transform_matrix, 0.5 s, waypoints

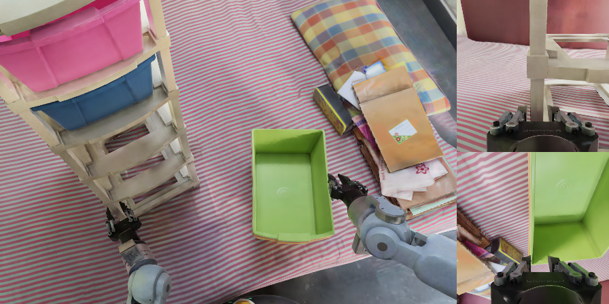R 414 -308 244, 70 -3 -71, 18 98 13, 27. L 484 317 132, 88 34 -35, 36 -93 -1, 33. Camera 106 45 1241, 40 -7 -91, -19 -98 0
right matrix: -0.687 0.178 0.705 0.414 0.217 0.976 -0.035 -0.308 -0.694 0.129 -0.709 0.244; gripper: 0.027
left matrix: 0.326 0.358 0.875 0.484 0.118 -0.934 0.338 0.317 0.938 -0.007 -0.346 0.132; gripper: 0.033

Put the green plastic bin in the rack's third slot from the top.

right matrix: -0.697 0.196 0.690 0.407 0.229 0.972 -0.045 -0.311 -0.680 0.127 -0.722 0.192; gripper: 0.029
left matrix: 0.326 0.357 0.875 0.484 0.117 -0.934 0.338 0.317 0.938 -0.008 -0.347 0.132; gripper: 0.034
